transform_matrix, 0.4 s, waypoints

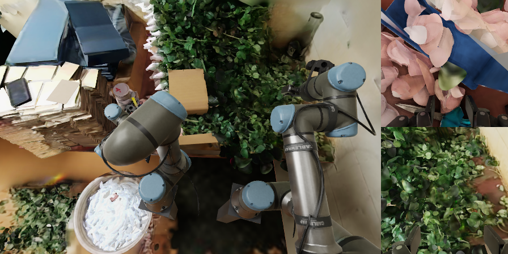R 360 -349 437, 48 -7 -87, -19 -98 -2, 87. L 368 411 34, 23 -8 -97, -35 -94 0, 47. Camera -169 49 1098, 48 3 -88, 7 -100 0
right matrix: 0.856 -0.187 0.482 0.360 -0.172 -0.982 -0.075 -0.349 0.488 -0.019 -0.873 0.437; gripper: 0.087
left matrix: 0.909 -0.350 0.225 0.368 -0.340 -0.937 -0.083 0.411 0.240 -0.001 -0.971 0.034; gripper: 0.047

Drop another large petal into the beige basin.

left matrix: 0.910 -0.349 0.223 0.370 -0.339 -0.937 -0.083 0.409 0.238 0.000 -0.971 0.019; gripper: 0.010
